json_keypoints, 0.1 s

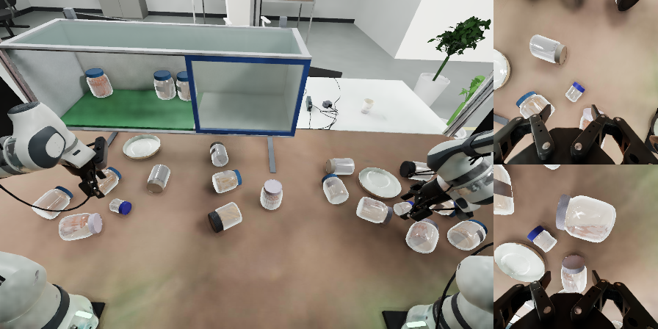R 367 -561 112, 16 29 -94, -91 41 -3, 88. L 388 544 150, 8 -12 -99, -94 -35 -3, 87. Camera -144 34 822, 71 -1 -71, 2 -100 3
{"right": {"points": [347.3, -595.9, 225.2, 416.2, -583.1, 113.8, 317.8, -539.2, 110.2]}, "left": {"points": [378.7, 559.3, 269.1, 337.9, 525.8, 148.7, 438.7, 562.9, 152.2]}}

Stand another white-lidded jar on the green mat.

{"right": {"points": [347.3, -595.9, 225.2, 416.1, -583.1, 113.8, 317.7, -539.3, 110.2]}, "left": {"points": [351.4, 559.4, 259.0, 300.7, 540.2, 139.2, 402.9, 574.4, 138.9]}}
